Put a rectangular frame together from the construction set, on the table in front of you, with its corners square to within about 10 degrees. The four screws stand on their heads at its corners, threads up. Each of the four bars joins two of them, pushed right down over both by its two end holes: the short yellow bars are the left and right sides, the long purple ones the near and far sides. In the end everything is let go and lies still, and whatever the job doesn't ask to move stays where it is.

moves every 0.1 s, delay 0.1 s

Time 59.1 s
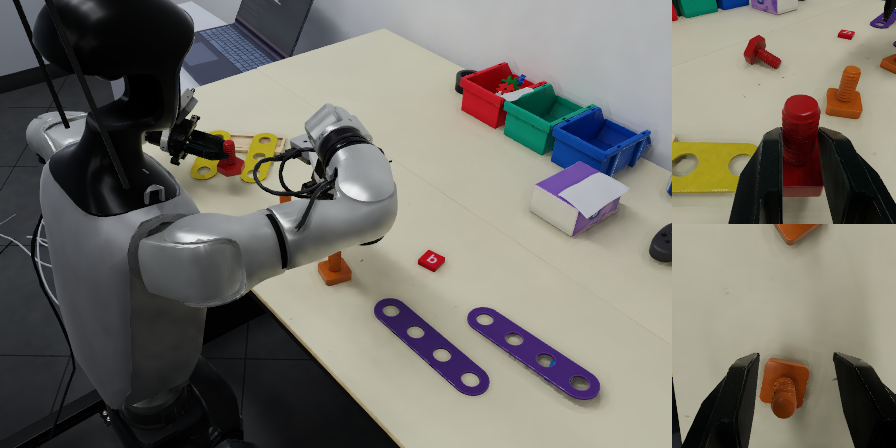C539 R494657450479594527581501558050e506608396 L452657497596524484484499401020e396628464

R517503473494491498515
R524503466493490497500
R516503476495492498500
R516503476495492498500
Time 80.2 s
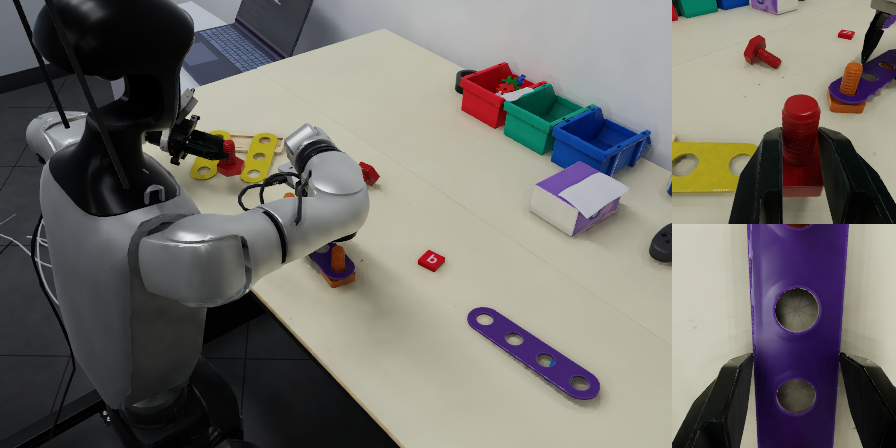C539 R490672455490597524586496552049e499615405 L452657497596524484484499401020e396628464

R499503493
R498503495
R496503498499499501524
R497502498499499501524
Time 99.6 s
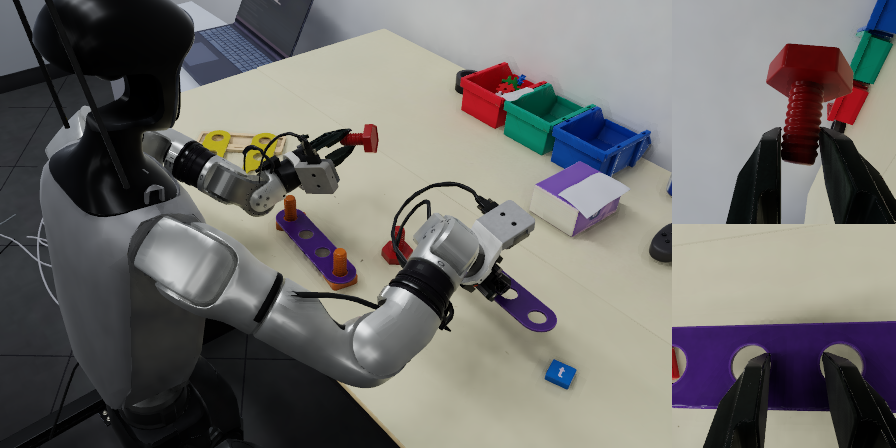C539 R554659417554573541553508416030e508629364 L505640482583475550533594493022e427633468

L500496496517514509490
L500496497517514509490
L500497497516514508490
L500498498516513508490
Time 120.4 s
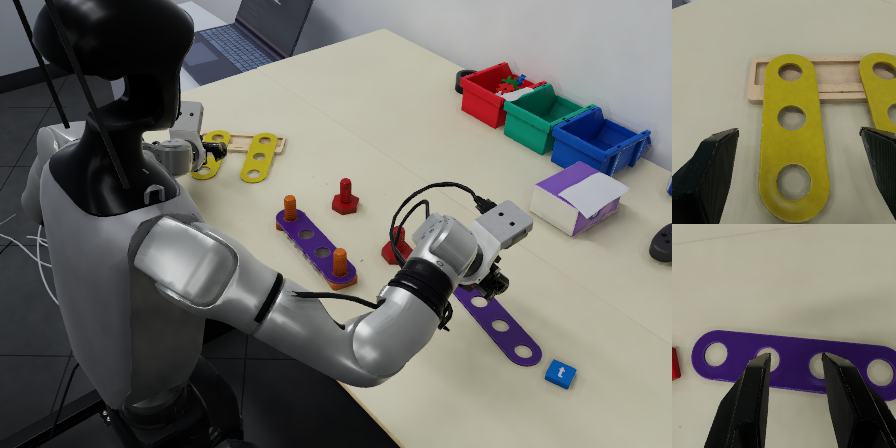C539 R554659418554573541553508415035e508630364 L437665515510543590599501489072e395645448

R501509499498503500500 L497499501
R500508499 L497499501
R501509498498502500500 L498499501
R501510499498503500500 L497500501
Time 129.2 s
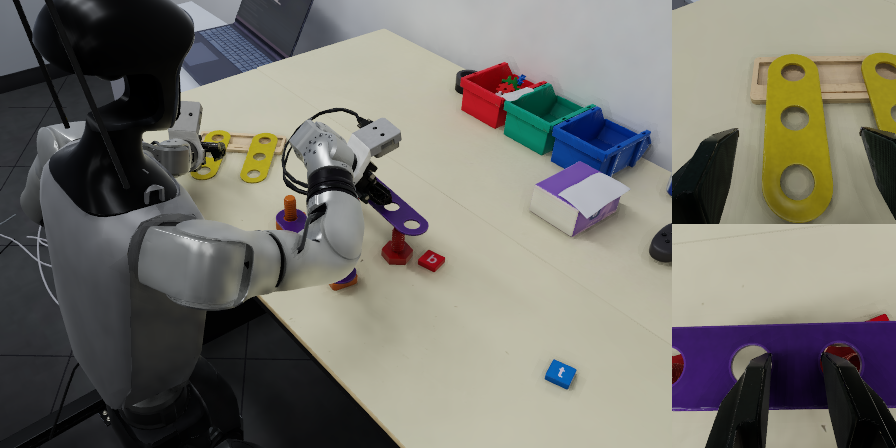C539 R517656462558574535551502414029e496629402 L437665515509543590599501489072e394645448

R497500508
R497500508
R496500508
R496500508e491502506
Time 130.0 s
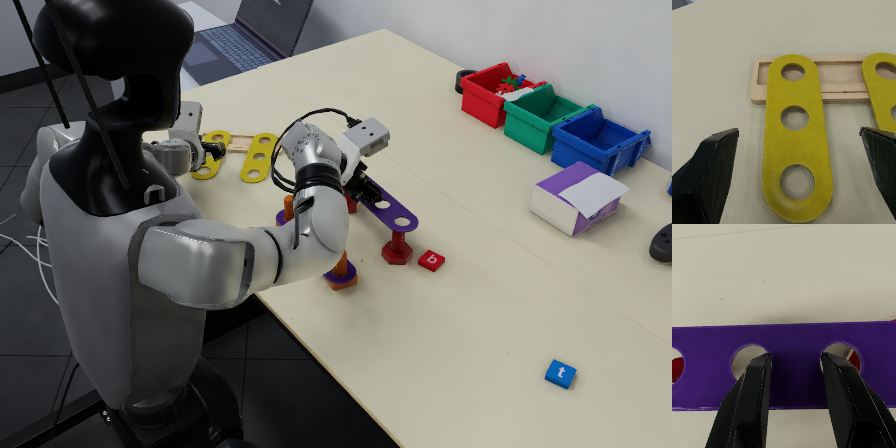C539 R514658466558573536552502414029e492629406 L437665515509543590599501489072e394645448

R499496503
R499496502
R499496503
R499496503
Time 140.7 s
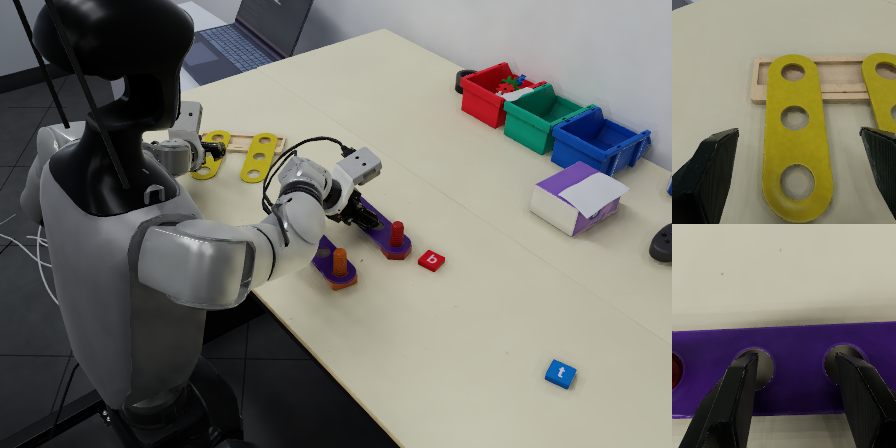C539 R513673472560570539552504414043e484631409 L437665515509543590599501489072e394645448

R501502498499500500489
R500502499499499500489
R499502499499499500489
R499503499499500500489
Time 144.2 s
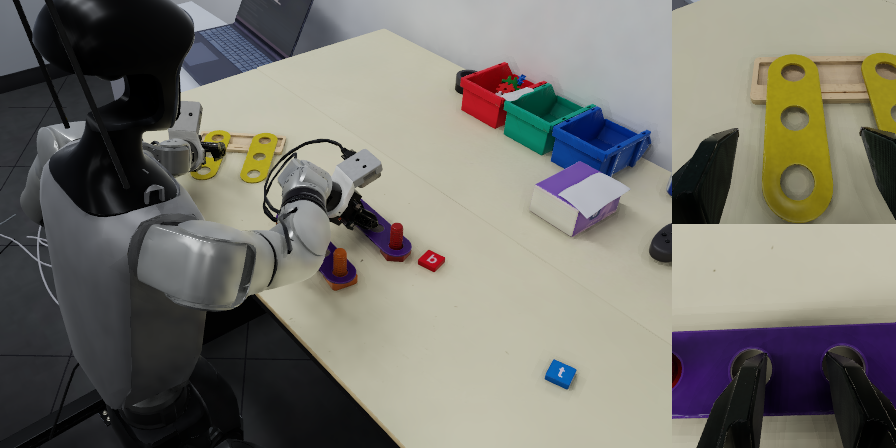C539 R513673469560570539552503415034e486633407 L437665515509543590599501489072e394645448

R499500494
R500500497
hold
hold
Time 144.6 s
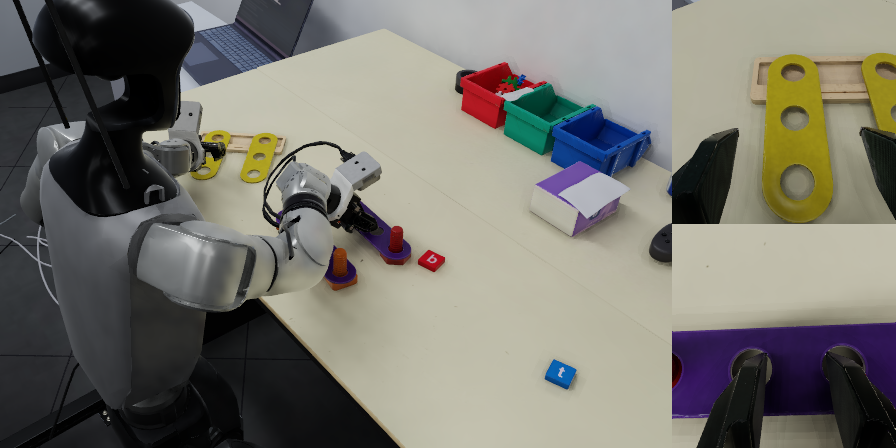C539 R513673468560569539552503414034e487635405 L437665515509543590599501489072e394645448

hold
R500500499500501501514 L501511507
R500500499500501501506 L502523514
R501499499 L502527516
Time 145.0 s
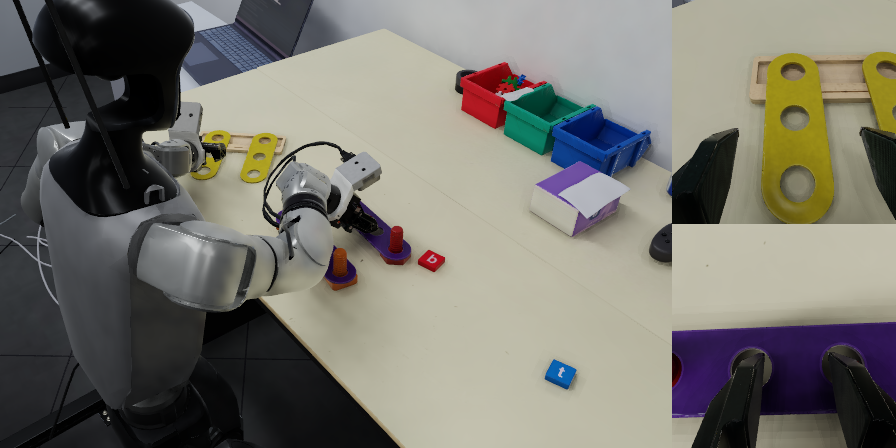C539 R513673468560570539551503414042e487635405 L437668517510543590599501489072e395646448

L502524513
R498490499 L501518509
R495482497 L501514506
R498469496503500501500 L501508503500501500460
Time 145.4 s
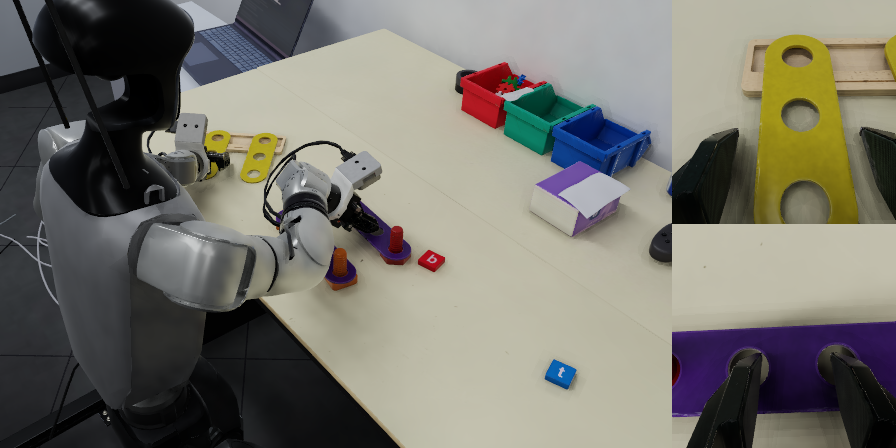C539 R513672467561570538551503414040e488635404 L437675520509544590599502489072e398647448

R501462496505499502500 L503503501500501500460
R503465496506499502500 L503501500500501500460
R511471492512498503500 L503502500500501500460
R520474487517497505500 L503502499500501500460
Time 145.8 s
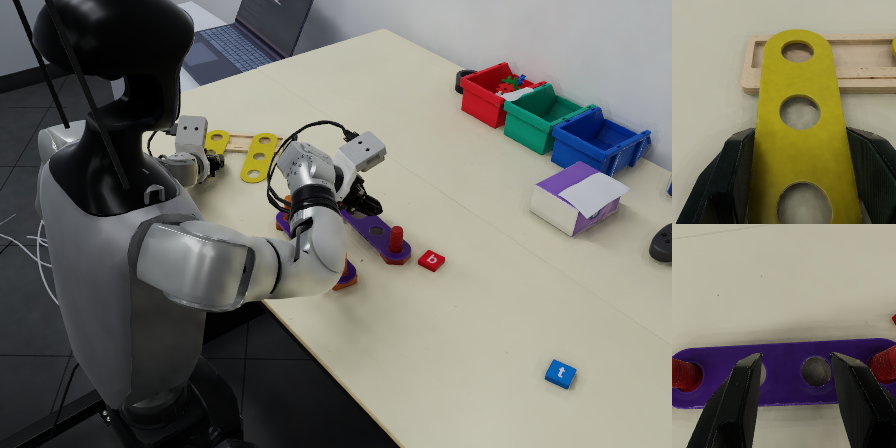C539 R514661465560568542551508414040e493635400 L437676521509543590599501489051e399647448

R525477478520495504500 L503502499499501500460
R521477477521493503500 L503502499
R514481482517494502500 L503502499
R511480481515493501500 L503496499
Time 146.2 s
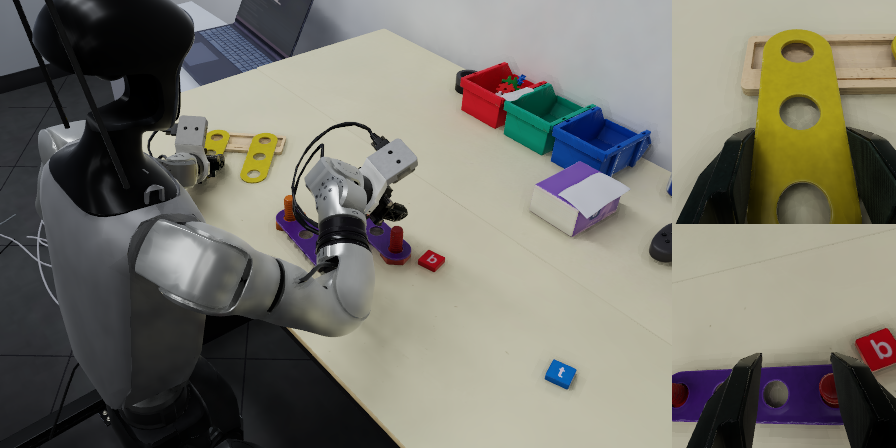C539 R523656456556561556554525419040e500638387 L437676521509543590599502489051e399647449

R512482475513492499500 L503490499
R516482467512493498500 L503485499
R512482467511491497500e501501455 L510480493499503498490
R510482466509490496500e498498455 L519480486496507498490
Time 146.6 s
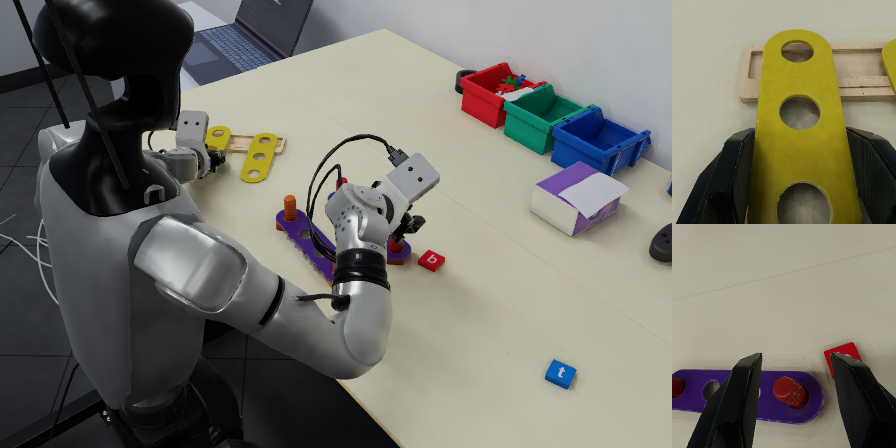C539 R528652446551552568561534428040e502639372 L438673521510544589599501488051e398646449

R511483464507490494500 L526478481495510498490
R511483463505490493500 L531483478494512498490
R509486463503490493500 L535487475493513497490
R508487463501490493500 L537491473493514497490
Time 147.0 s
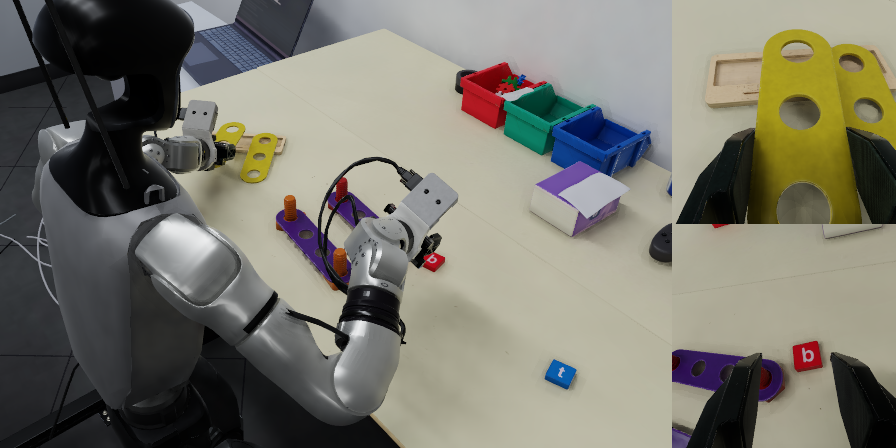C539 R531649433545546576571533438040e501636356 L446667515521548585597498477051e398645451

R506488476502494495500 L526495481495510498490
R506489476500494494500 L526496480495510498490
R506491471498493493500 L528495478495511498490
R509493460494492491500 L536494472494514497490
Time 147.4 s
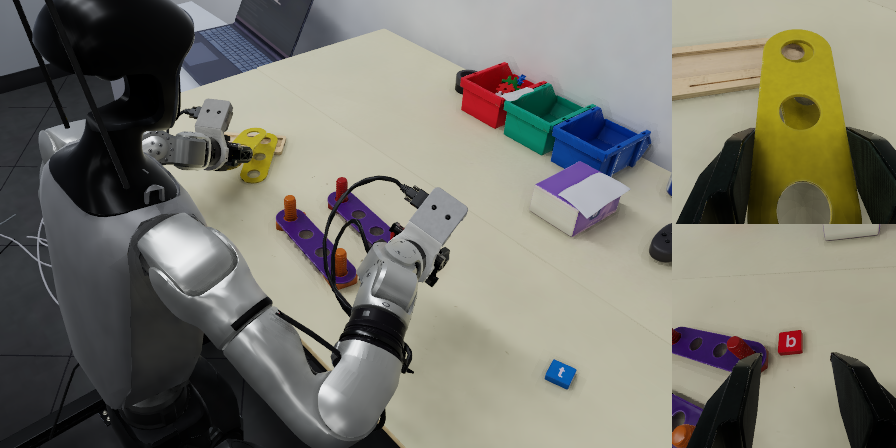C539 R532648423539545580579529446040e499630345 L455664508532553579594494466051e400645453

R507491473497494493500 L526497479495511498490
R507490475497494493500 L526497477495511498490
R506492473495494493500 L529497475496511498490
R508495464492494492500 L536494470495513497490
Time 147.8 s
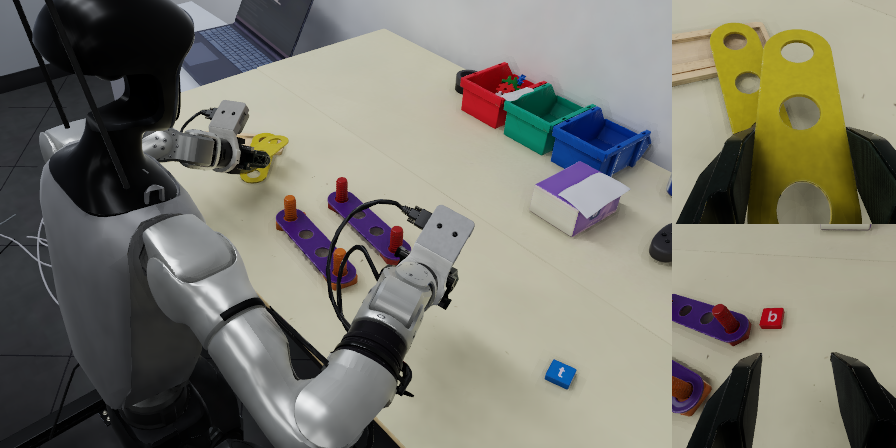C539 R532648413534549581585521452040e495623337 L464663501542556571589490455051e403645454

R509492476495496493500 L526497477496510498490
R509493479496496494500 L524498475497510498490
R507496478494496494500 L527497473497511498490
R506501472492496495500 L534494467497513497490
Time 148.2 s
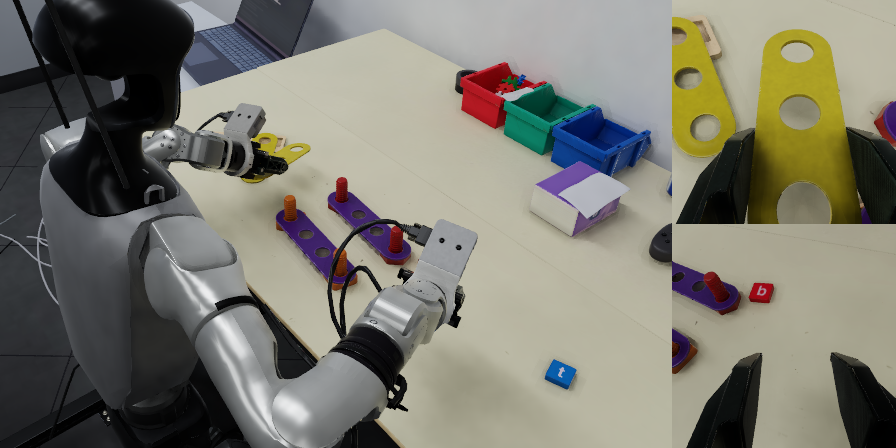C539 R532649403529555579590513458040e491618332 L474661492553557563582485444051e408646455

R508498480494498495500e493496494 L525496476498510498490
R508495488497499495500 L523498473498510499490
R506497491497500496500 L525497471499511499490
R505499490497500497500 L532495464500513498490
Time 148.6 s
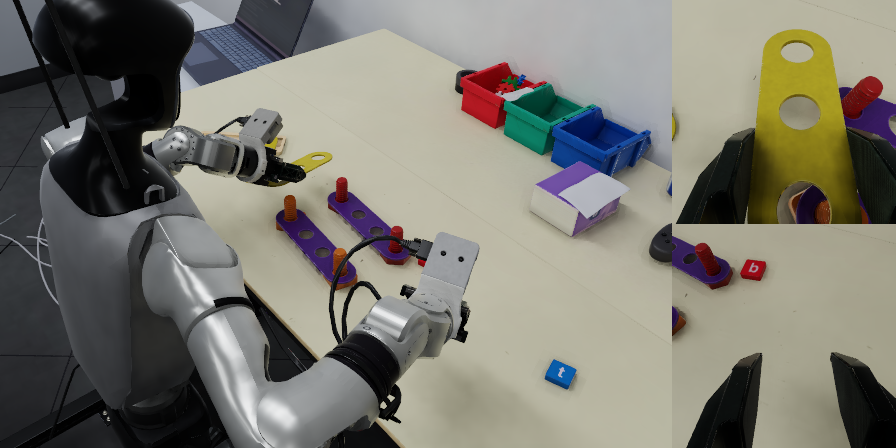C539 R532649399529557577592507460040e489617331 L481660485560557557576483437051e412647456

R505499492 L523497473500509499490
R505497494 L521497473502508499490
R505497495 L522495470503509500490
R505497496 L527494462504511499490
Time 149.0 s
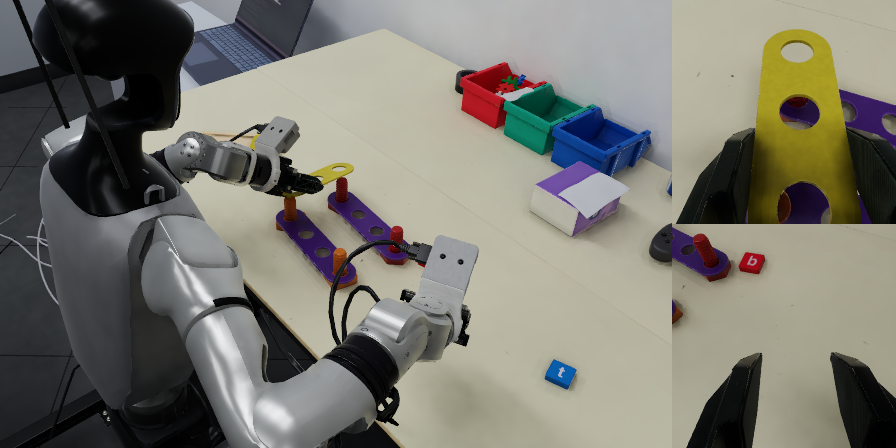C539 R532650397528558576592506462040e489616330 L490659474567555550568483429051e418649455

R505497496 L520496472504508500490
R505498496 L518497471505507501490
R505497496 L519496468507508502490
R505498496 L523496460507510502490
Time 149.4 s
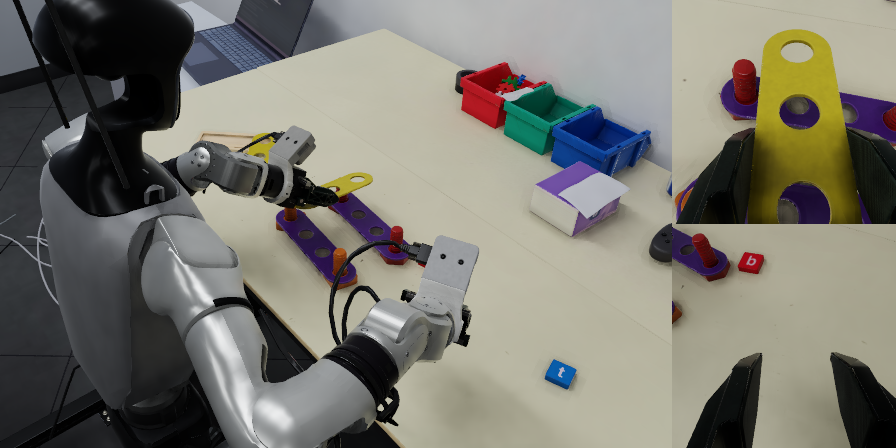C539 R532650397528558576592506462040e489616330 L496657466570554547562486423051e424650453

R505498496 L516499472506507502490e520505486
R505498496 L515501473506506502490e519505483
R505498496 L514501474507505502490
R505497496 L515501473507505503490
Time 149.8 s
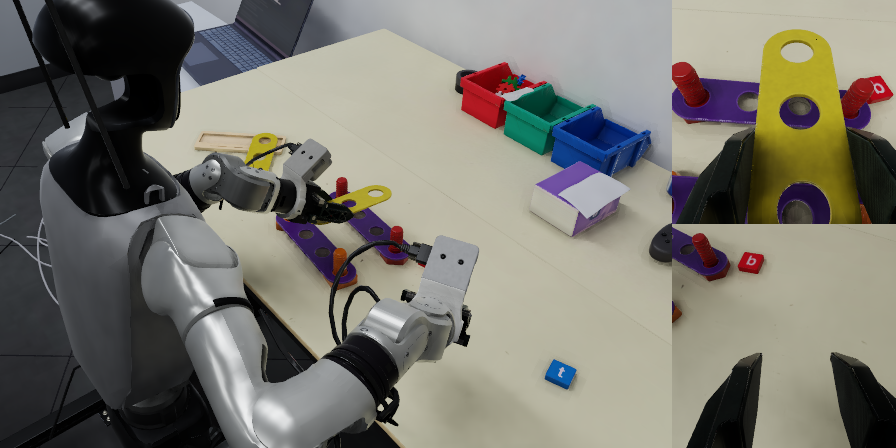C539 R532650397528558576592505462040e489616330 L502657456572552545557492418051e431651448

R504497497 L513500476506505502490
R503498499 L511500479505505502490
R502499499 L508500484504504501490
L509499486502503500490e508502486
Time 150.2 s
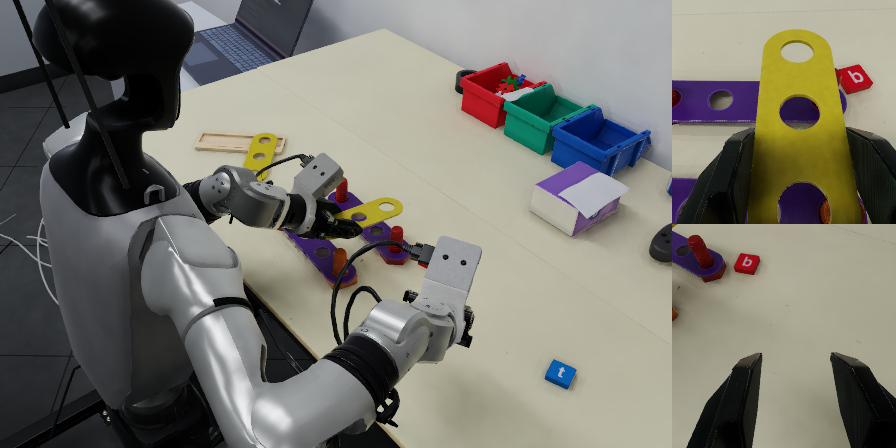C539 R533649396529558576592505461040e489616330 L505658450572552546554499416051e435652445

L508499487e507503484
L508500488
L507501491
L507501489501502500490
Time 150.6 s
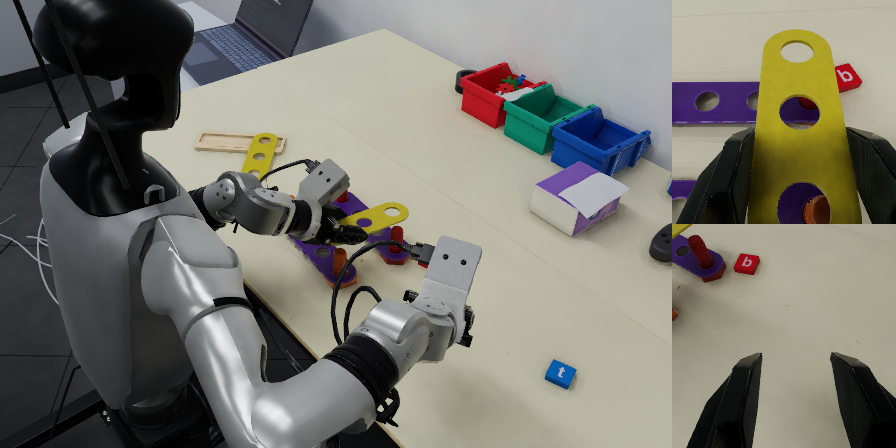C539 R533649396529558576592505461040e489616330 L507659447572551546554500416051e437652441

L508500488501503499490
L507499488501503499490
L506497490501503499490e504501490
L505496491e504501490
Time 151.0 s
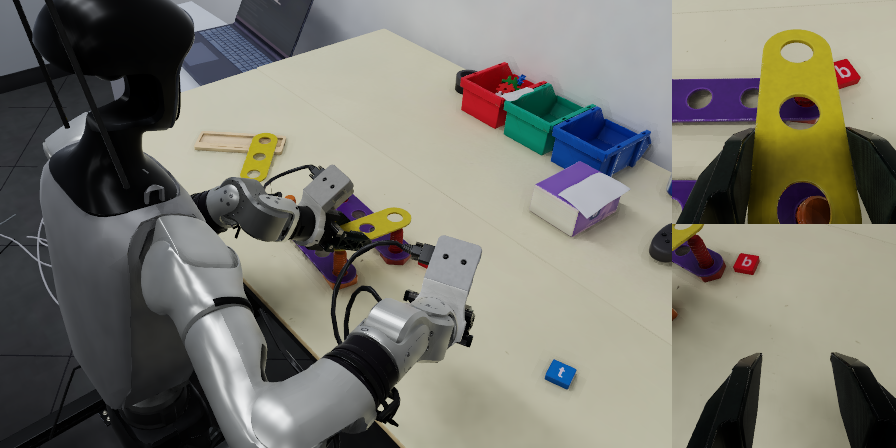C539 R533649396530558576592505461040e489616330 L508660446572552546554501416051e438653440

L504496493
L503496495
L503496493
L503496493
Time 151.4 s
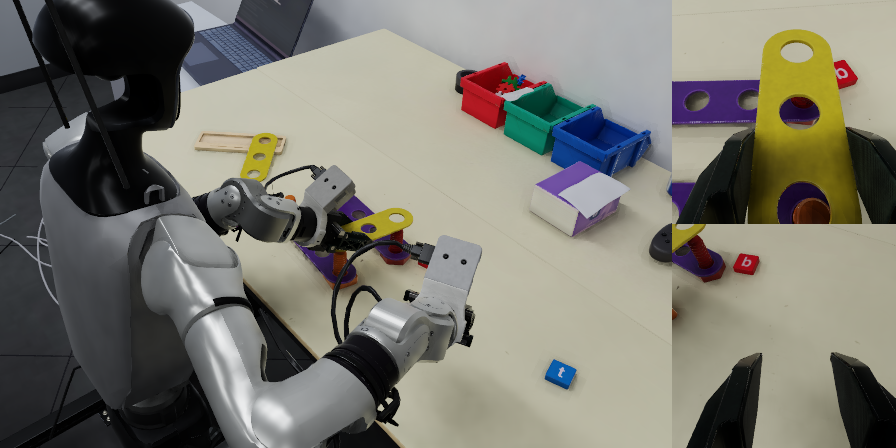C539 R533649396530558576592504461040e489616330 L508660446572551547553502416051e438653438

L503496493
L503496492
L503496492
L503497493
L503497494
L503497494
L502497494
L503497494
L503497494
L503497494
L502497494
L502497494
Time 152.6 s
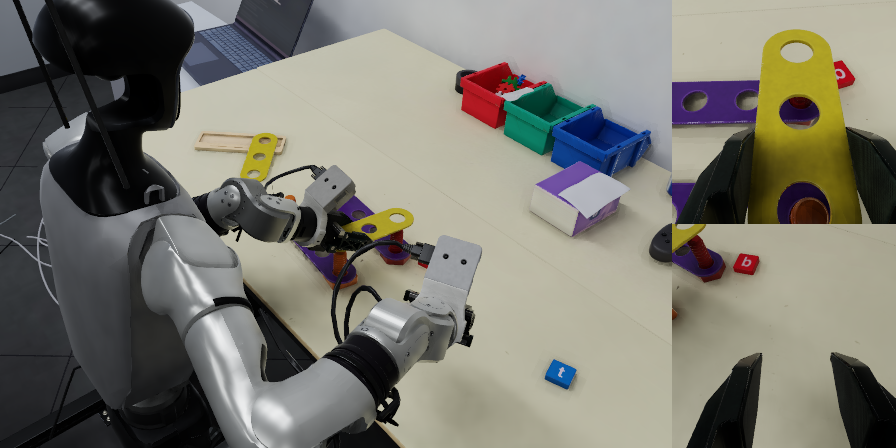C539 R533649396530558576592504461040e489616330 L508660445573551546553501415051e438653438

L502498496
L502498496
L502498497
L502498497
L502498497
L502498497
L502498497
L501501496
L499504496
L498505497500500499490
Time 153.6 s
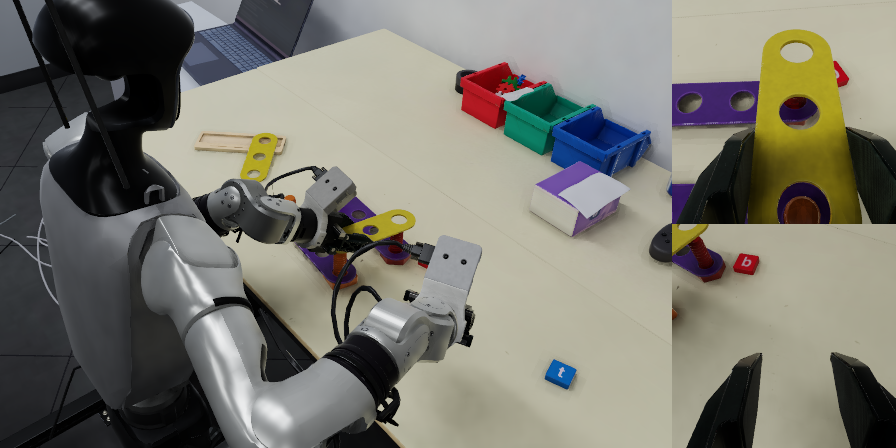C539 R533649396530558576592504461040e489616330 L509660444573551545552501414051e438653438

L498507499
L499508499
L499510500
L499510500e494504495
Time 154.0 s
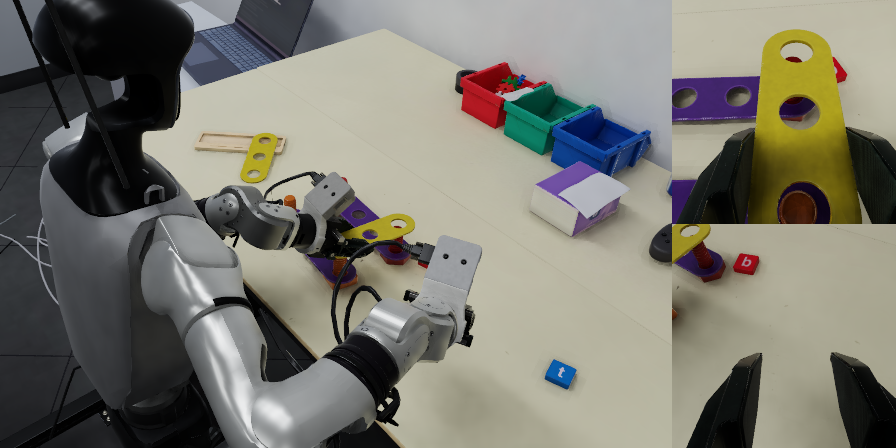C539 R533649396530558576592504461040e489616330 L509661443574550545552501414051e437654437

L499509501e495503495
L499507502
L498505502
L496503501
